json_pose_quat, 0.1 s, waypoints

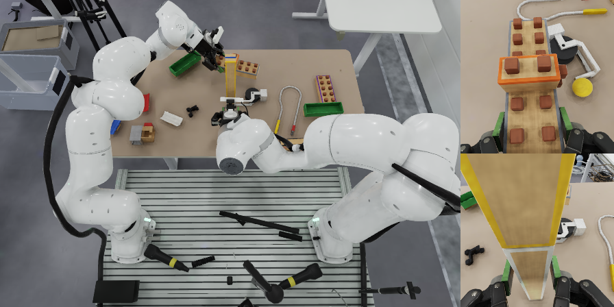R 380 3 171, 87 1 -49, 2 -100 0, 46. L 676 34 93, -19 -67 -72, -96 27 0, 65. Camera -192 -1 1043, 41 1 -91, 0 -100 -1
{"right": {"position": [0.380, 0.003, 0.171], "rotation": [0.003, -0.864, -0.008, -0.503], "gripper": 0.046}, "left": {"position": [0.676, 0.034, 0.093], "rotation": [0.300, 0.561, -0.737, 0.228], "gripper": 0.065}}

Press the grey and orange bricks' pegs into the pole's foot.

{"right": {"position": [0.380, 0.003, 0.136], "rotation": [-0.001, -0.866, -0.008, -0.500]}, "left": {"position": [0.631, 0.039, 0.093], "rotation": [0.294, 0.584, -0.718, 0.239], "gripper": 0.024}}
